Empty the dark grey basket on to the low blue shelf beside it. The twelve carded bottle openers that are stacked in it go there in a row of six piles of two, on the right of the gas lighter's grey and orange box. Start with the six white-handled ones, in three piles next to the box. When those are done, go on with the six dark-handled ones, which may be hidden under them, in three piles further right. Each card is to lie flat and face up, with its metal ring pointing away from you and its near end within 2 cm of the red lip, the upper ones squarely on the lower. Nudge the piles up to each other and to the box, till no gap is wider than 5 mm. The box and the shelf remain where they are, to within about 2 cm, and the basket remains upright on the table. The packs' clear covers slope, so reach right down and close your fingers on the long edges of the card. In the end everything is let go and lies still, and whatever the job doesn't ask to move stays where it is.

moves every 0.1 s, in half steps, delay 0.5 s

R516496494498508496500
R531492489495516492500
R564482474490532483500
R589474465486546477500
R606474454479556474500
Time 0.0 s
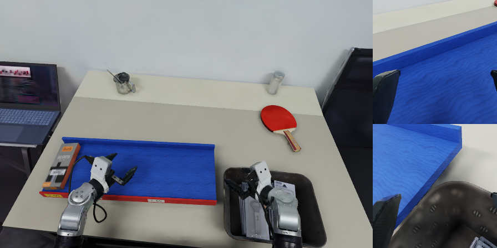C551 R547667333442545568581520556080e565650258 L459663341550524583585505447080e435661259

R614476449477562474500
R606486450476558478500
R594492451476552484500
R569498461481538490500
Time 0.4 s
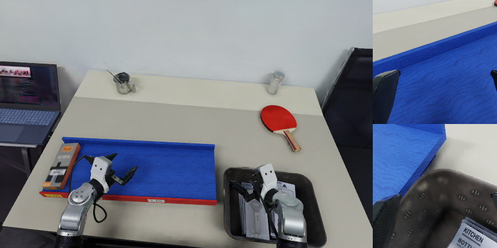C551 R555667330455552573589516544080e567649255 L459663341550524583585505447080e435661259

R551498471487528491500
R529498485493514495500
R517496492498508496500
R510496497
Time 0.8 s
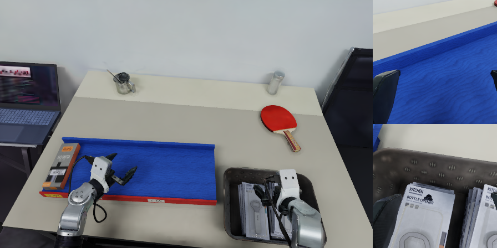C551 R573664322489566574599505509080e570646252 L459663341550524583585505447080e435661259

R508498497
R506498497
R506498497
R504500498
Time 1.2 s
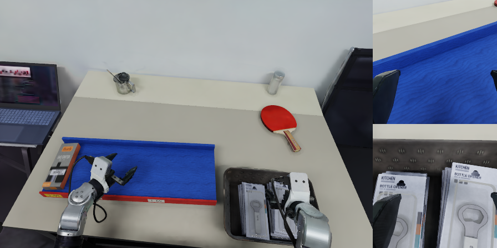C551 R580664318502572570600502495080e571645252 L459663341550524583585505447080e435661259

R504500500
hold
hold
hold
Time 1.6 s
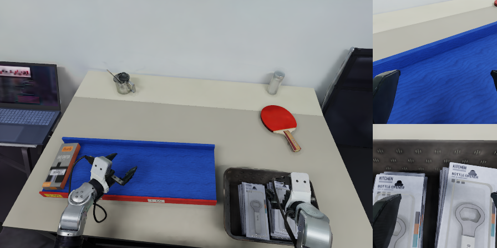C551 R581664318502572570600502494080e571645252 L459663341550524583585505447080e435661259

R512512497498508500500
R524526494496514500500
R533540493496522500500
R539548490496526500500
R531548493498522500500
R524544496498516500500
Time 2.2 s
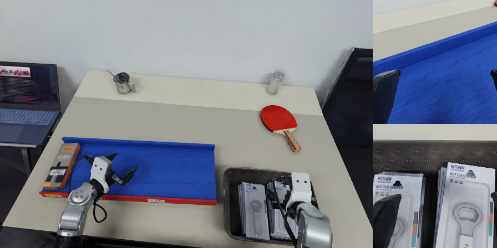C551 R581664318504572570600501493080e570645252 L459663341550524583585505447080e435661259

R512538499500508500500
R504532502
R500520502500500500495e501502488
R496510502500498500495e505496491
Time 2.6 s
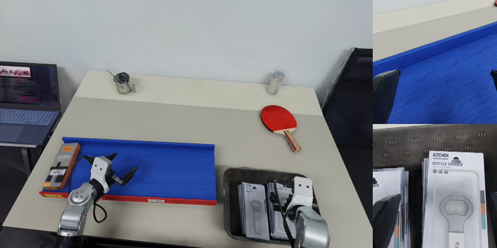C551 R587671317512573567598501481080e569648252 L459663341550524583585505447080e435661259

R490506503500496502491
R490504503500498502491
R494502503500498502491
R494502501498498502491
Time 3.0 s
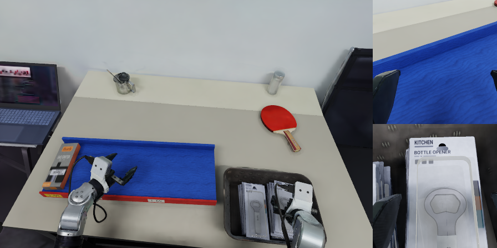C551 R590677316517574566597500475079e567651251 L459663341550524583585505447080e435661259

R494502501498498502491
R496502500500500500495
R498500500500500500495
R498476500500500500495
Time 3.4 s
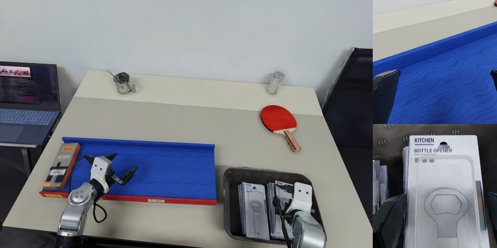C551 R590677316517573566597500475068e567651250 L459663341550524583585505447080e435661259

R498454500500498500506
R498430502
R496422502
R475440508504500502500
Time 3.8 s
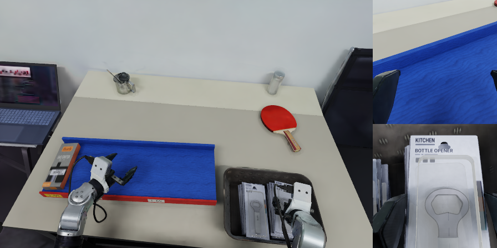C551 R589678316516574565597500476068e567650250 L459663341550524583585505447080e435661259

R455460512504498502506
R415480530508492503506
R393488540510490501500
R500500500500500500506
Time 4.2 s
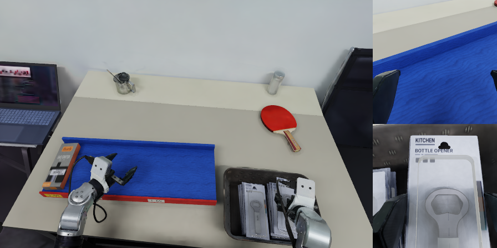C551 R589669317516574566597500477067e569648252 L459663341550524583585505447080e435661259

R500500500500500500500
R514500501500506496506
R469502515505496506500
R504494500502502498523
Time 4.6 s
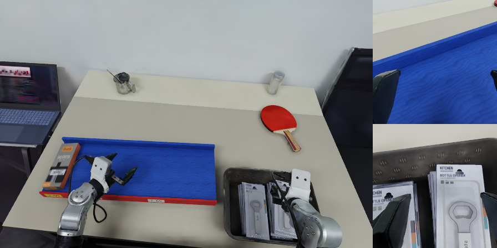C551 R580663320516571568597500477061e570645255 L459663341550524583585505447080e435661259

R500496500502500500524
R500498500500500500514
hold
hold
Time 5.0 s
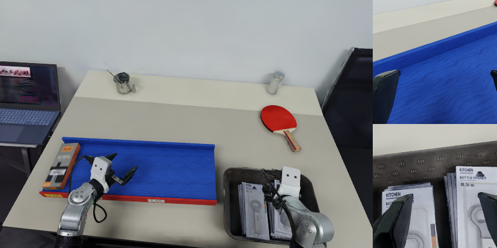C551 R577663322515571568598501478057e568647257 L459663341550524583585505447080e435661259

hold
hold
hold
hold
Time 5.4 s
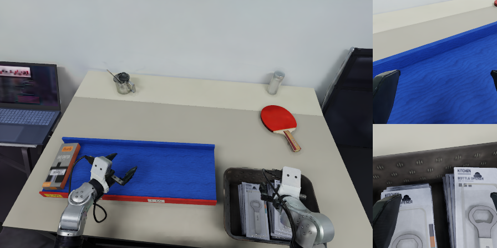C551 R577663322515571569598500478079e568646257 L459663341550524583585505447080e435661259

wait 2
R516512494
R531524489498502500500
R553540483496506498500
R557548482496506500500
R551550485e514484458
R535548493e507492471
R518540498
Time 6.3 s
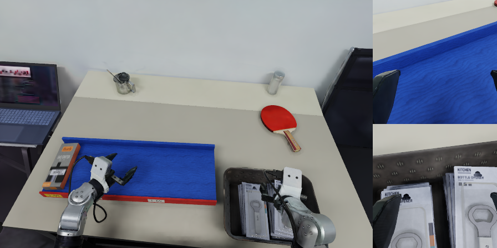C551 R579664321515572568598501478079e569646255 L459663341550524583585505447080e435661259

R508536501
R504522502
R502512500
R504506498500502500495
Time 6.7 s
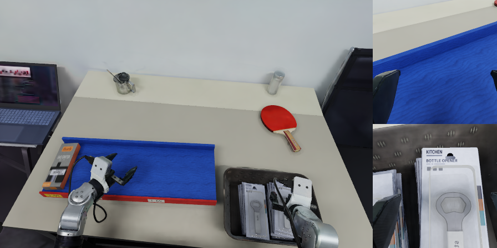C551 R588673317517574565597500475079e572644248 L459663341550524583585505447080e435661259

R502504498500502500495
R502504498500502500491
R502502498500500500491
R504500498500500500491
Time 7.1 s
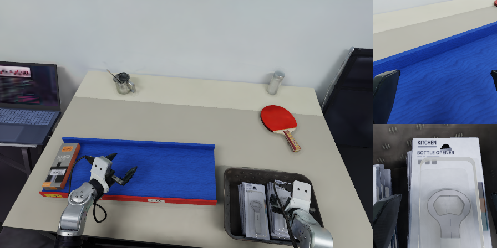C551 R589677317517573566597500475079e572644246 L459663341550524583585505447080e435661259

R504500498500500500491
R502500500500502500491
R502498500500502498495
R502498500500500498495
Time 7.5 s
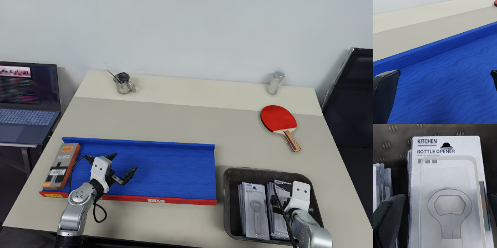C551 R589678317517573566597501475071e572644246 L459663341550524583585505447080e435661259

R498476500500498500495
R498454500500498500506
R494430503
R488422503
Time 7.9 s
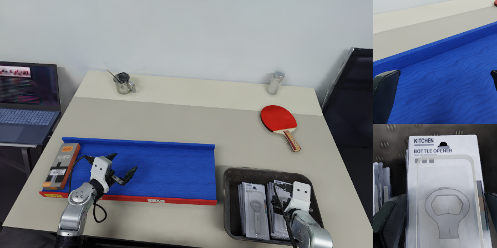C551 R589678317517573566597501475068e572644246 L459663341550524583585505447080e435661259

R469438509502498502500
R451458515504496500500
R420478528508492499500e488516525
R397490536508488497500e482522526
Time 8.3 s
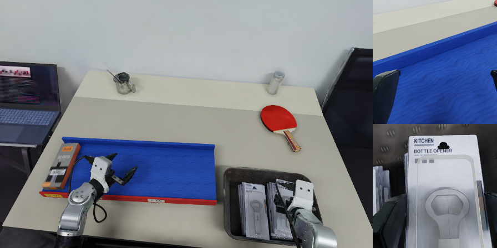C551 R590673317518573566597500474068e573643247 L459663341550524583585505447080e435661259

R362498551512484499500
R339500560514482499500
R333502558510484497500
R334504554506486497500
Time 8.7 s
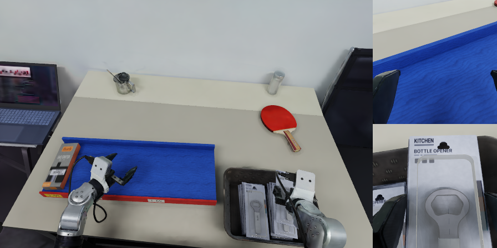C551 R585663319518572568597500475068e572642252 L459663341550524583585505447080e435661259

R332512548500486498500
R333516542496486496500
R337520540489490495500
R339524536485490495500
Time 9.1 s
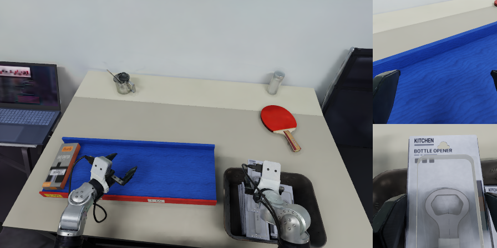C551 R558662330512565575599501483068e563648262 L459663341550524583585505447080e435661259

R354526530485492493500
R374524526485494493500
R407518519489494495500
R433512514493496495500
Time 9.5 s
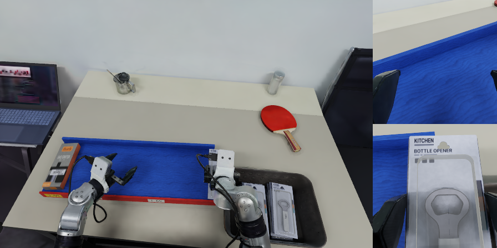C551 R531663338505565575600502491068e550652273 L459663341550524583585505447080e435661259

R465506507
R478498502
R486494499504496498500
R484490500504494498500
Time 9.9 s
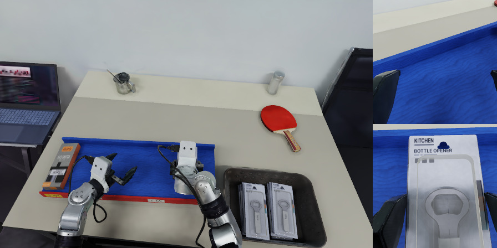C551 R506667343502572569600501495068e534648282 L459663341550524583585505447080e435661259

R484490500504494500500
R484492500504494498500
R486492499
R492492501
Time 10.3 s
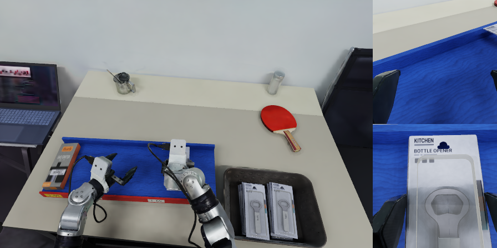C551 R502669345504574567600500495068e529646284 L459663341550524583585505447080e435661259

R494496501
R498496500
hold
hold
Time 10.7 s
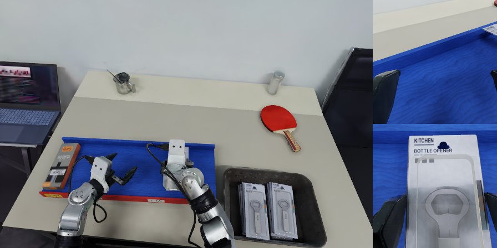C551 R501669344503574568600499496068e529646284 L459663341550524583585505447080e435661259

hold
hold
R500518502500504502500
R500536504500510502500
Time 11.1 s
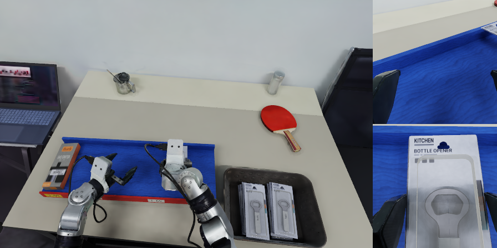C551 R500668344503573568600499497068e529646284 L459663341550524583585505447080e435661259

R502546504498510500500
R504546504498506498500
R504530502
R504518500
R502510498498502500514
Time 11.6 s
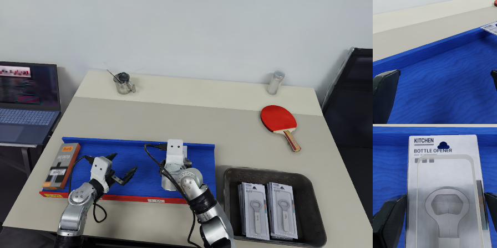C551 R500669345503573569600499497068e529646284 L459663341550524583585505447080e435661259

R504508498498502500506
R504508498
R502508498
R502506498
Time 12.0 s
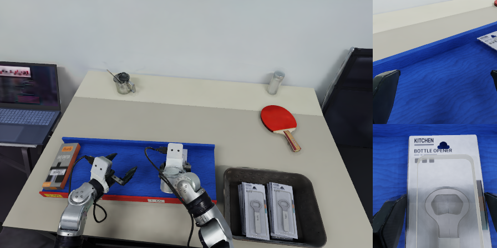C551 R500674345505573568600499494068e528648283 L459663341550524583585505447080e435661259

R502504498
R500502500
R500478500
R500456500
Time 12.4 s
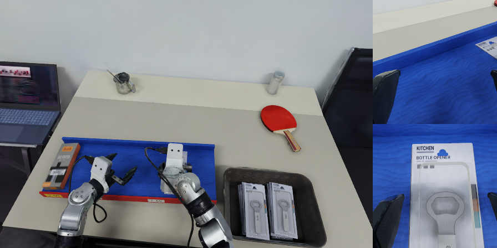C551 R500675345505573568600499494074e528648283 L459663341550524583585505447080e435661259

R504436500
R508430499502498502500
R532446497506498501500 L517500508496494500500
R554464497508500501500 L532500519492486503500
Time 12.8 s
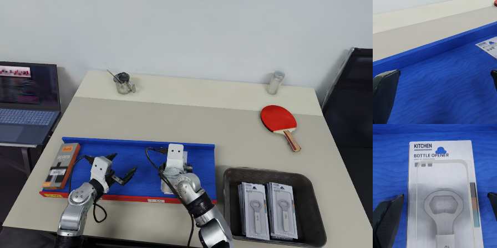C551 R500675345506573568600499493074e528648283 L459663341550524583585505447080e435661259

R590478493514500501500 L572504533481472508500
R614486493518500500500 L599510543471460511500
R635488481518500502506 L618518531455454516500
R638488469516498502506 L614530515442452522500
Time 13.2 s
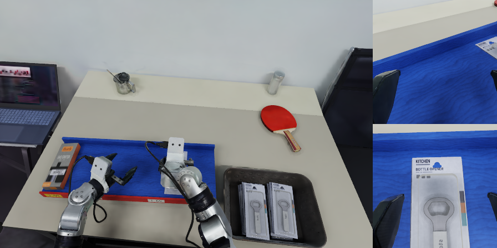C551 R502666345506572569600498493074e529645284 L459663341550524583585504448080e436662260

R637492445508498503500 L603538488430460523500
R632494429500498504500 L585546470426464521500
R617494420495498507500 L559544462431472519500
R611496417493498507500 L547538461441478516500
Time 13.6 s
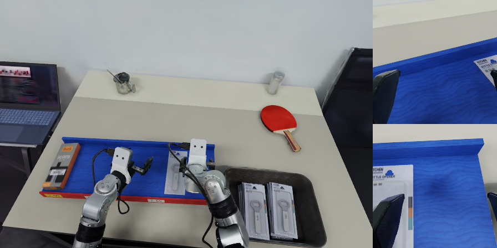C551 R521664344510568573599497489075e541649280 L473661349534533588593500464080e449662271

R586496431493498507500 L531528471457486512500
R571492445494500505500 L526520477471492507500
R545498468 L513508489486498505500
R532506479e520484462 L510498495
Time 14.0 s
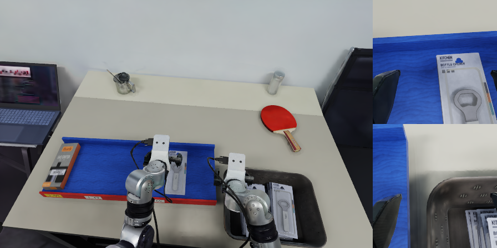C551 R548666333511567573599497487079e559651267 L494664347511566575599497487080e478652283

R519504492e516486474 L508490501502504504500
R512498497 L510486503504504504500
R502496500 L510486503504504504500
R506498497 L510484503507504505500
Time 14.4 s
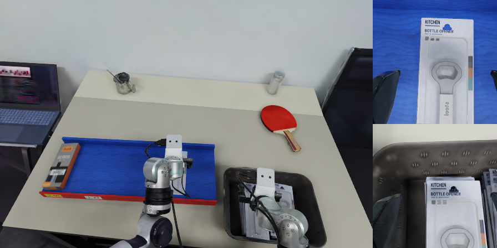C551 R562667322509572569599500488079e568648255 L499669342502583555600499498080e489641283

R508498497 L508486503504504504500
R508498497 L504490502
R506498497 L502496502
R504498500
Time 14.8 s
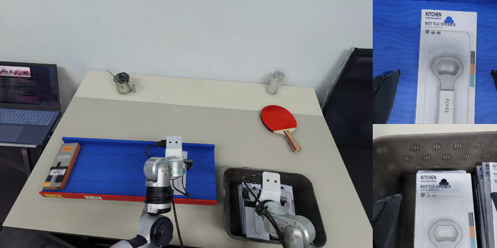C551 R565668320508571570599500488079e570646251 L499670342502585553600499499080e489640284

R504496500
hold
hold
hold
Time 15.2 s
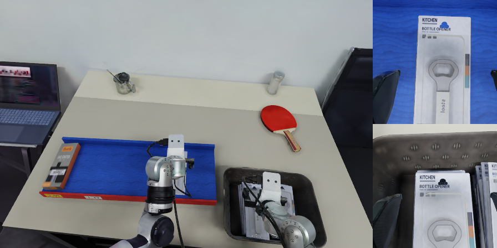C551 R565668320509571569599500488079e570646251 L500668342501584554600500498080e490640284

hold
R498516502 L500516504500502500500
R496530504 L501532508
R499542506 L501546508
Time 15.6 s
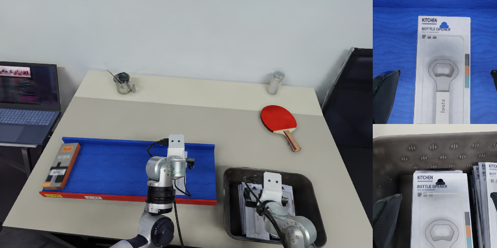C551 R566667320509571570599500487079e570646250 L500668342501584555600500497080e490640284

R496548504 L505550506
R498542502 L504542504
R498534502 L504532504
R498520502 L502516504
R496510500 L500508500
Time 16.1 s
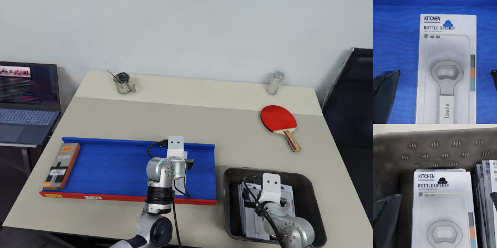C551 R565671320508571570599501487079e569648250 L499673343500584554600502497080e488642283

R498506500 L500508496
R498506498 L498508496
R498506498498502500495 L498508496498502500495
R498506498498502500495 L498508496498502500495
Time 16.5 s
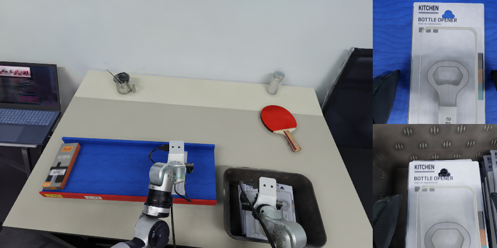C551 R565676320509571570599500487079e568650248 L500678344500583555600501497080e487645283

R498504500498500500491 L497508494498502500491
R498502500498500500491 L497508494496500500491
R500502500500500500491 L496506496496500502491
R500500500500500500491 L496506496498500502491
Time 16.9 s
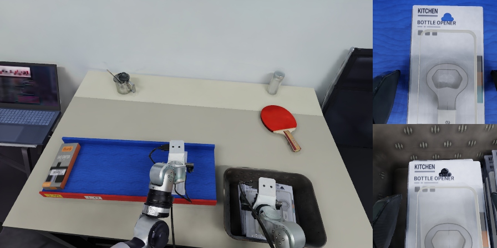C551 R565677321509571570599500487078e568650248 L500678344501583556600501497080e487645283

R500500500500500500491 L496506496498500500491
R500500500500500500495 L496504498498498500495
R500500500500500500495 L498504498498500500495
R500478500500500500495 L498484498498500500495
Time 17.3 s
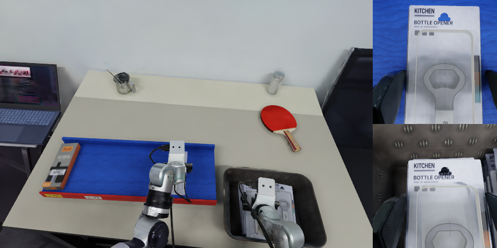C551 R565677321509571569599500487068e568650248 L501679344503583556600500496069e486646283

R500458500500500500506 L498462498498500502506
R498434500 L492446501
R496424500 L491432511506498495500
R479436508502498502500e516464523 L474444519508500495500
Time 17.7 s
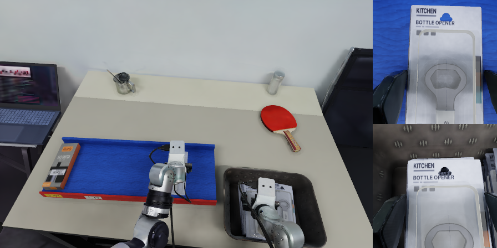C551 R565678320509572569599500487068e568650249 L501679344503583556600500496067e487645283

R461454516504498502500e508472525 L454462523508498495500
R435478530506498501500 L421472532508500495500
R414492542510496503500 L399476536507504493500
R387500557512496501500 L381478534507508491500
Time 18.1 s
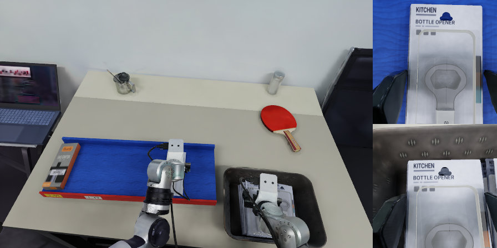C551 R565670321510571569599499487068e569648251 L498675342500585552600503495067e486643284

R374502566514496497500 L386480525505512489500
R364506571510496495500 L381480515505508489500
R368514569504498496500 L372482506505506491500
R368524565493498495500 L375484494505506489500
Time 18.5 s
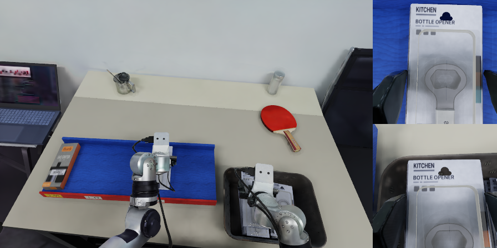C551 R557662325509568572599500488068e568645258 L483671346495585553600505501067e478642288

R369528563487498495500 L370484486507504491500
R385530555483498494500 L390484486507504491500
R400528548483500496500 L405482491509504493500e433452456
R433522535489500495500 L434480500511504493500e457460470
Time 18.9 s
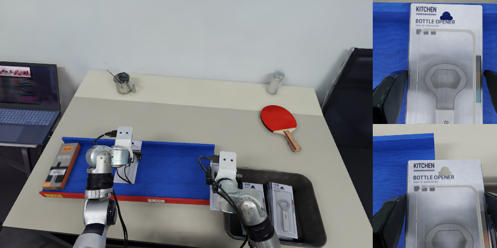C551 R532662337504563577600502493068e555649272 L455671349496585553600505499067e451641291

R454516527494500497500 L452482503511502493500
R479508516 L489484511509504491500
R487498509 L495478515512502495500
R492494505 L502476518512500495500
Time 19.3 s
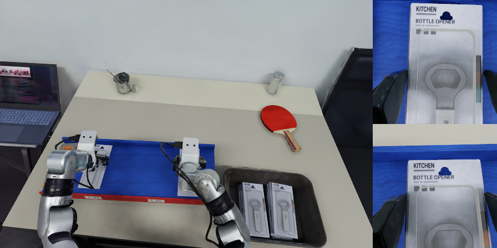C551 R508665348502568573600501496068e538645284 L430671344497586551600504499067e433635284

R490490503 L504472520514500495500
R490488503 L504472520514500495500
R490488503 L504472520514500495500
R492490503 L504476516512500495500
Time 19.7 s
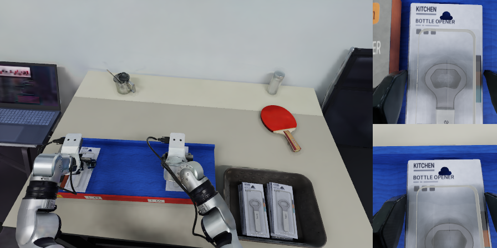C551 R501669351503572569600500495068e529640287 L422672341499587550600503498067e427631280

R494492503 L503484510508500497500
R496494500 L501490506
R498496500 L500494504
hold
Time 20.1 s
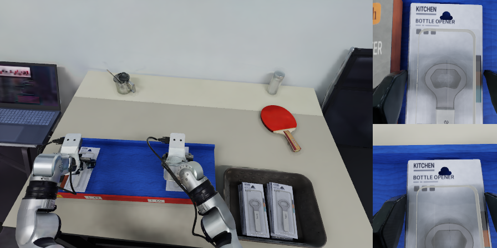C551 R501669352504572569600499495068e529640287 L421671342499586551600502498067e427630280

hold
hold
hold
hold
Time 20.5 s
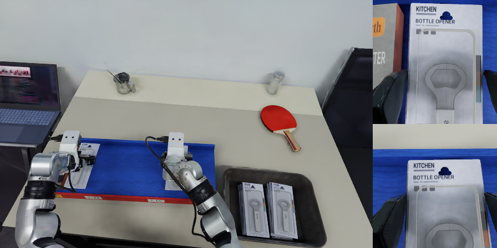C551 R500668352503571570600499496068e529640287 L422669344500584555600501498067e427630280

hold
R500518500498504500500 L500526502
R502538502498506500500 L499548506
R504548504498506498500 L499556506
R506546501 L498550504
R504528502 L498530502
R504514500 L500514500
R502508500500502500514 L500504500498500500514
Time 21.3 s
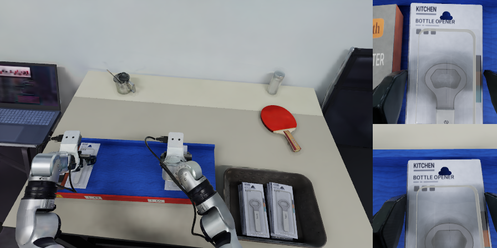C551 R500670352503571570600500495068e528640287 L422672344501584555600500498067e428631280

R500506498500502500506 L502504498498500500506
R502506498 L500506498
R502506498 L502506498
hold
